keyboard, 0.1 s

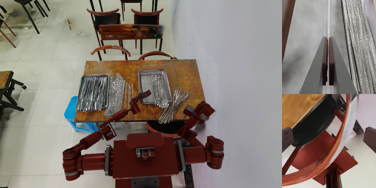R 404 1220 447, 0 100 -3, 77 -2 -64, 94. L 51 1231 731, 39 63 67, 80 -59 9, 1. Camera 1287, 0 87 50, 100 0 0

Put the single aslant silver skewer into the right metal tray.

R> x1 L> f1 z14
